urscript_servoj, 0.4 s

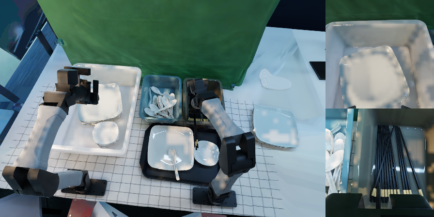R joints 18 101 82 -44 9 12, 379 -196 126, 48 -1 -88, 5 -100 4, 6. L joints -1 75 78 -47 0 1, 338 298 252, 72 0 -70, -2 -100 -1, 73. Camera -112 -47 966, 51 2 -86, 7 -100 3
servoj([0.3170, 1.7609, 1.4304, -0.7680, 0.1580, 0.2161]) # right
rq_move(235) # right
servoj([-0.0127, 1.3095, 1.3651, -0.8280, -0.0067, 0.0110]) # left
rq_move(3) # left

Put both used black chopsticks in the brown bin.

servoj([0.1959, 1.9506, 1.7106, -0.7977, 0.0790, 0.1215]) # right
rq_move(255) # right
